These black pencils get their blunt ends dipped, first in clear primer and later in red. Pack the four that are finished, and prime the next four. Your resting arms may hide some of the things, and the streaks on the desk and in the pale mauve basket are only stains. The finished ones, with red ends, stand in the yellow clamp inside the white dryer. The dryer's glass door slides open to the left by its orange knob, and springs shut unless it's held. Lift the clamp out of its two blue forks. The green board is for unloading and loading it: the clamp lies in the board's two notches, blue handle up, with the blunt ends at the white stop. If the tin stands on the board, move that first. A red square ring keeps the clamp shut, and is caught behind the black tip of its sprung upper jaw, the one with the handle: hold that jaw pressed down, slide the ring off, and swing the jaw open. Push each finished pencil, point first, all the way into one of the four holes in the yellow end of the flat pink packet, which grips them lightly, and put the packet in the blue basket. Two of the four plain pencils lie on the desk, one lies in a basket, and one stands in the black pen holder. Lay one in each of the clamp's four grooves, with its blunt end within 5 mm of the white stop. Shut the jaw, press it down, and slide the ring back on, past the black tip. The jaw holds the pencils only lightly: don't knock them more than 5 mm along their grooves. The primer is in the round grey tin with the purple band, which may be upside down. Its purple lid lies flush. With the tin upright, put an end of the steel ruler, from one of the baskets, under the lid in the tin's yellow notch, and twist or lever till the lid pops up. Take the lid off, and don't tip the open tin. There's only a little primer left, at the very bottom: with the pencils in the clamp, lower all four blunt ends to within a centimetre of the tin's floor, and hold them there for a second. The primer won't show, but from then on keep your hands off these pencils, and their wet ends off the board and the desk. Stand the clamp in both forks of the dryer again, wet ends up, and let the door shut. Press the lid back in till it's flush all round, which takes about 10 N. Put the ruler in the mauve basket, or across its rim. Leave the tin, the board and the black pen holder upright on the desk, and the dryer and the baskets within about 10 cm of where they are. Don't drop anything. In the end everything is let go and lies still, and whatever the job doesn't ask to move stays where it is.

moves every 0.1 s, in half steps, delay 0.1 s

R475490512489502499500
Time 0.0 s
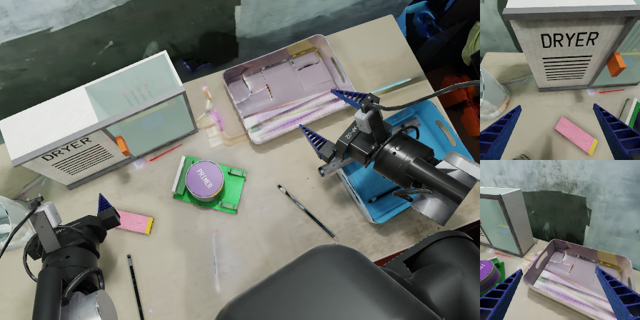C576 R544697328428526564566501575104e637650240 L422702277470560574592498539103e467695180

R450480525480504496500
R432462531481504497500
R455472519489502499500
R453476515485502498500
R444484519475508495500
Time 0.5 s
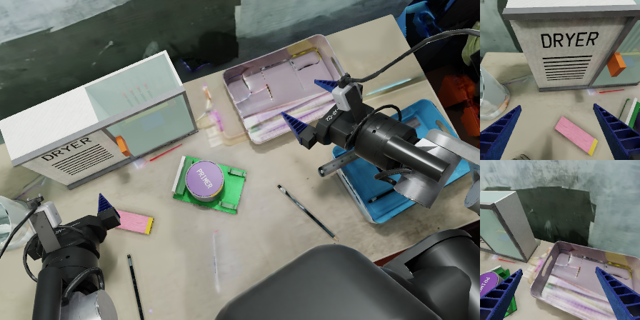C576 R534694333432540562571512570104e633654254 L422702277470560574592498539103e467695180

R437474518481504497500
R436480513477506496500
R432488511470510492500
R450486507484506496500
R455492503482506495500
